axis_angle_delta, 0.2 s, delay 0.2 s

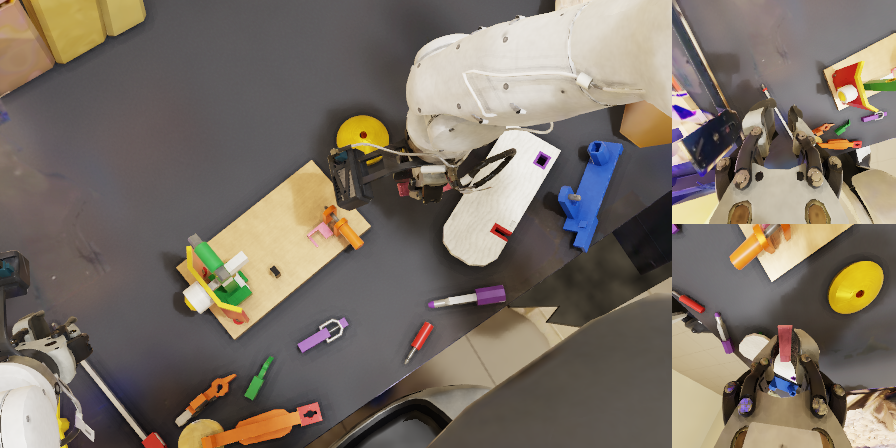R 401 -212 86, -1 11 -99, 92 -40 -5, 16. L 468 246 177, 47 -17 -87, -35 -94 0, 15. Camera 208 46 1001, 22 -15 -96, -56 -83 0

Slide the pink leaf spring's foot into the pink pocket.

right position: -3.1 5.0 2.0; rotation: 0.72 -0.18 0.67 12.8; gripper: 0.0
left gripper: 1.6
